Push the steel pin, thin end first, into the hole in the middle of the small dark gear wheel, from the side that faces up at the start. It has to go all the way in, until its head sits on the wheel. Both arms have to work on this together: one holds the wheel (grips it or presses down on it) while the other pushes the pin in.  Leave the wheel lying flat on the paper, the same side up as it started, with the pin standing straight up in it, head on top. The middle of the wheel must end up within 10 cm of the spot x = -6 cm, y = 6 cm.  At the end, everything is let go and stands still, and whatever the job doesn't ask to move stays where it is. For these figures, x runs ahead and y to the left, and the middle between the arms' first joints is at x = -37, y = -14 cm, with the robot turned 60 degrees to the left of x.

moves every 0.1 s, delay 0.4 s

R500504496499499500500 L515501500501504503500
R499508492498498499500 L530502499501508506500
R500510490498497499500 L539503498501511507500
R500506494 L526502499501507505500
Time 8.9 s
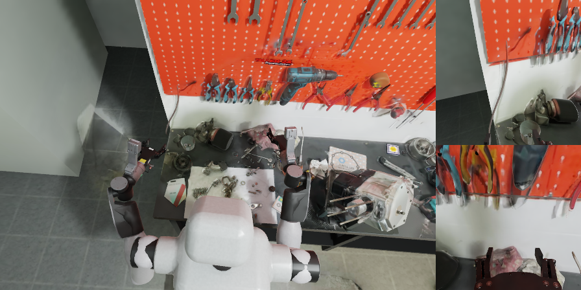C559 R571742418494523597600501506070e572772287 L436745400533528590594504465070e431771274

R501506493498499499500 L525503498501507505500
R499507491498498499500 L532503497502509507500
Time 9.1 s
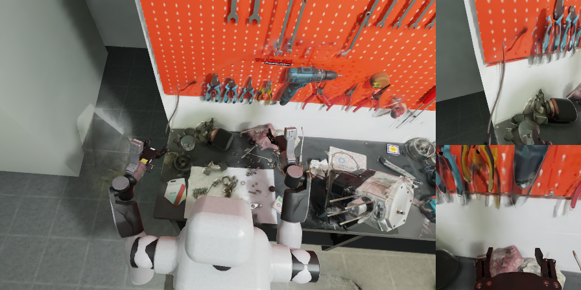C559 R571743417493524597600501507070e572772286 L440745400535528589592506462070e430770274

R500509490498497499500 L538504496502511508500
R501506494 L523502497501507504500
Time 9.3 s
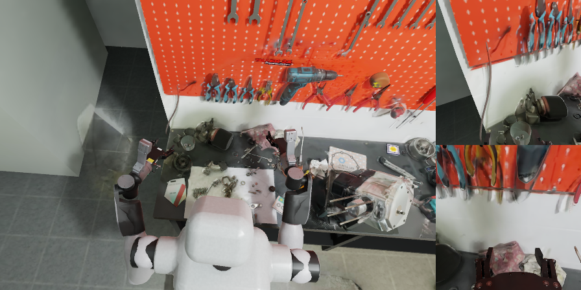C559 R571745415492526596600500509070e573772284 L447746400540529587589511456070e428770274

R501506493499499500500 L523502497501507504500
R499508491498498500500 L531504496502509507500
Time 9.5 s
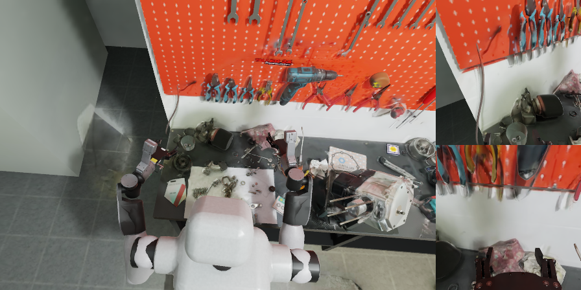C559 R571746414491527596600500510070e574772283 L452746400543530585586515452070e427769274

R499510490498497499500e512498488 L537505495502510508500
R500510489498497499500e513498487 L537505494502511508500
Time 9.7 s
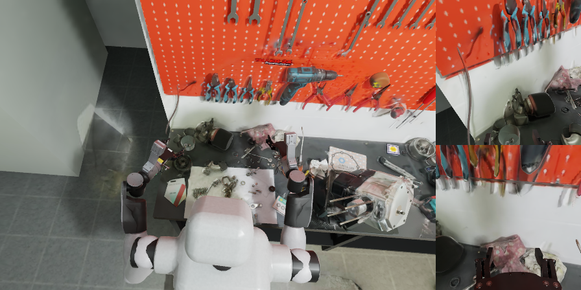C559 R571748412489528595599499512070e575772281 L458747399547531583582519446070e425769274

R501511488497497498500 L537505493502512508500
R500510489497497499500 L534506493502511507500
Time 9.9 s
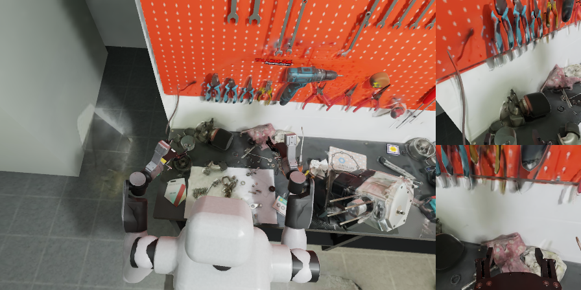C559 R570749411488529595599500513070e576772280 L463748399549532581579523443070e424768275

R500510489498498499473 L534507492502510508500
R500511488498497499473 L535508491502511508500
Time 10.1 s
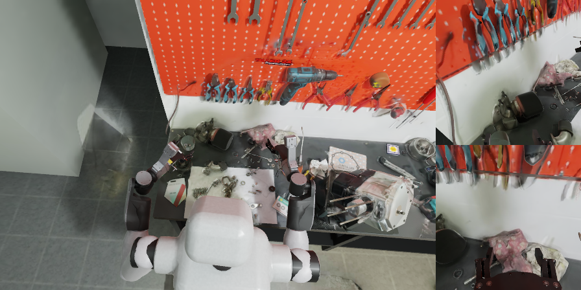C559 R570751409486530594599500515070e578772277 L470749398553534577573528438070e422768277

R499510489498497499482 L532507491501511507500
R501510489497498499500 L531508491501511508500
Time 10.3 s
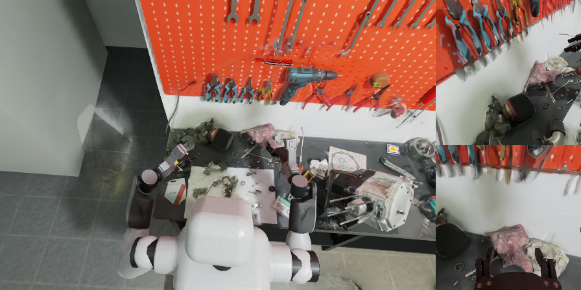C559 R570753406484532593598499517070e580771275 L477750396557536573566533432070e420767279

R499510488497497499500 L533509490502512509500
R500509489498497499500 L528508490502510507500
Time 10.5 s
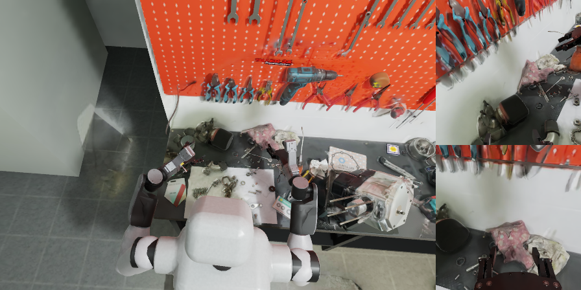C559 R570755404482534592598499519053e581771273 L484752395560539570559537428070e418766282

R500510489498497499500 L528509489502510507460
R500511488497497499500 L531511487502512509460
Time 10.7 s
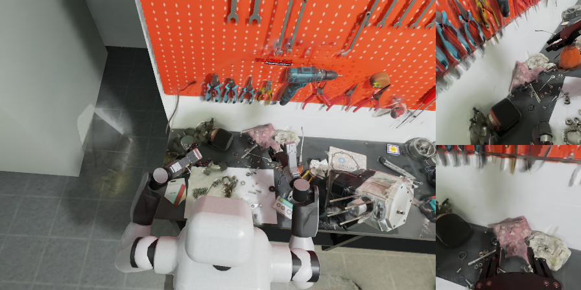C559 R570757402481536591598499521043e583771270 L491754393563542565551541424070e417765285

R500509490498498499500 L526509489502510507465
R500509489498497499500 L525508489502510507483
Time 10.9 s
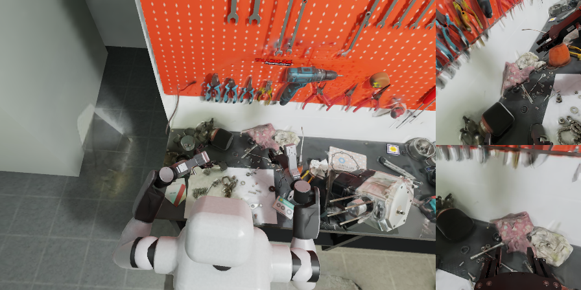C559 R570759400479537590597498523043e584770268 L497756391566545561543544421070e416764289

R499512486497496499500 L528512485502513509493
R501509489498498499500 L523508488502510507500
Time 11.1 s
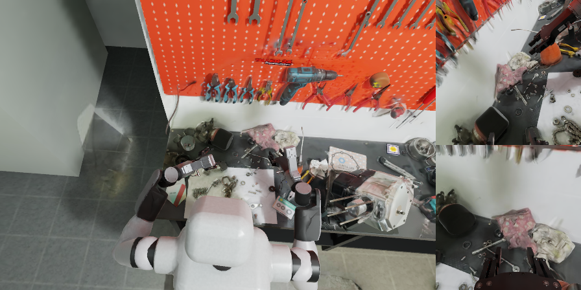C559 R569761398477539589597498525043e585770266 L503758388567548557534547419049e415763292

R500509489498498499500 L522509488502510508500
R499511486497496499500 L526512484502513510500
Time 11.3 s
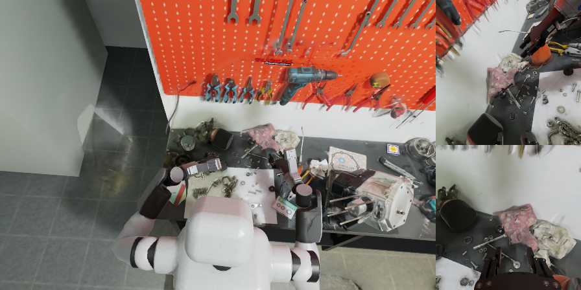C559 R569763396476540588596498527043e586769264 L508760386569550552526550417027e415762295

R500509489498497499500 L520508488502510507500
R501510489498498499500 L520509487502510507500
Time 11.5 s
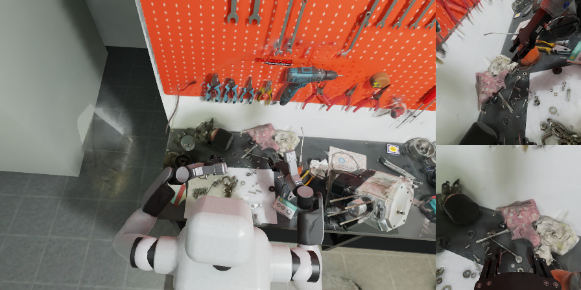C559 R569765393474542587596498529043e587768261 L513762383570554547516553416023e415761299

R499512486497497499500 L524513482502513509500
R500509490498497499500e509493490 L518508486501509506500
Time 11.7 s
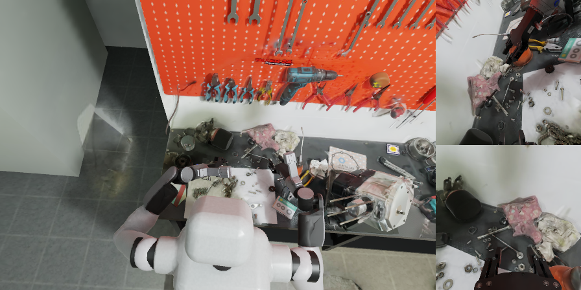C559 R569767391473544586595498531043e588767259 L518764380570558542506554416023e416760303

R500509489498497499500e510492489 L516508487502509507500
R501513485497497498500 L520513482503513510500
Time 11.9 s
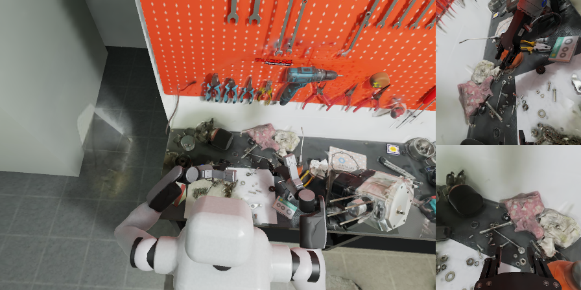C559 R569769389471545584594498533043e589766257 L522766378569561538497555417023e417759307

R500515482496496499500 L524515477503516511500e508484530
R500515482496495499500 L522515477503516511500e509481533
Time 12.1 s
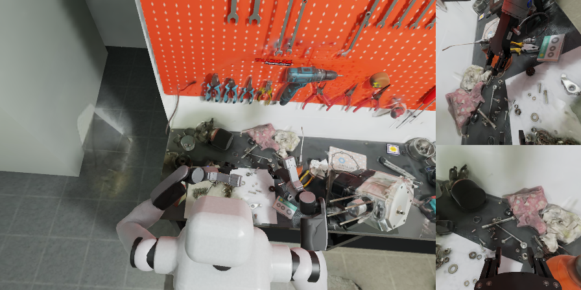C559 R569771386470547583594498535043e591765255 L526769374569565533487556418023e418758310

R501515482496496498500 L518514479503516512500
R501516482496496498500 L518513479503516512500
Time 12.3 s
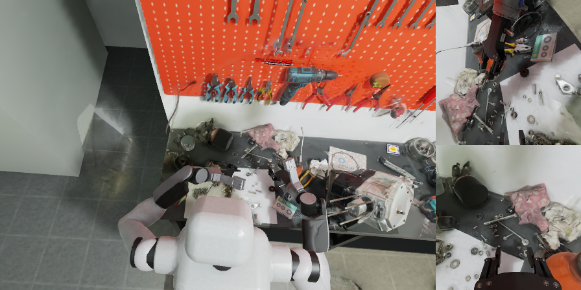C559 R569773384468548582593498537043e592764253 L529771372567568529478556420023e419757314

R500515482497496499500 L517512479503515511500
R501515482497496499500 L515513478503515511500e516476530
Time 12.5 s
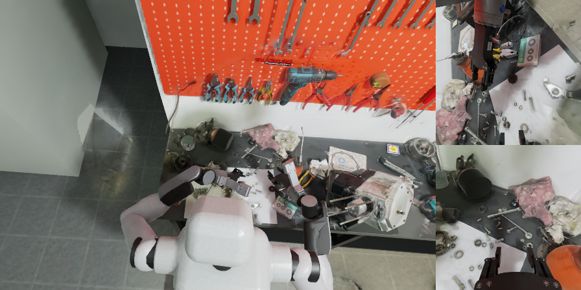C559 R569776380466550579591498540043e594762250 L534774366564573523465555424023e421754319

R502516481496496499500 L513513478503516512500e516471532
R502516481496496498500 L510512482504516513500
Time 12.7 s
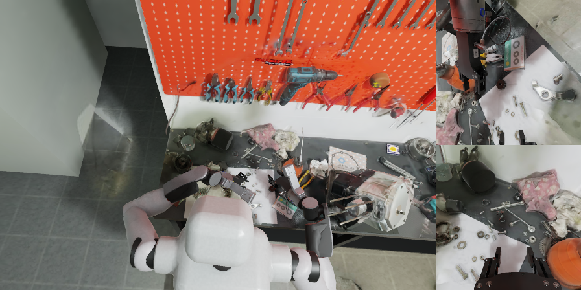C559 R569779377464553577590499543043e595760247 L537777362560578517452552430023e424751325

R502516481496496498500 L510510481504516512500
R502516481496496499500 L510510481503515511500e524475522
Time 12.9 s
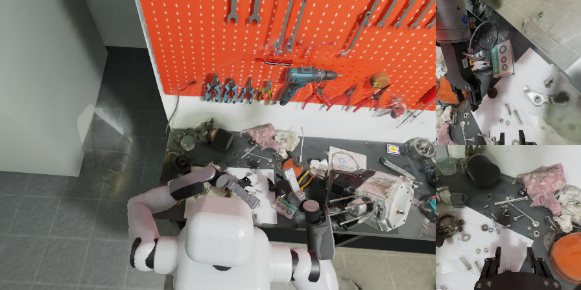C559 R568782373462554575589499546043e596758244 L541780357555582512441549436023e428748330

R502510489497498499500 L509509482503515511500e525470523
R502504496 L506508486504516512500
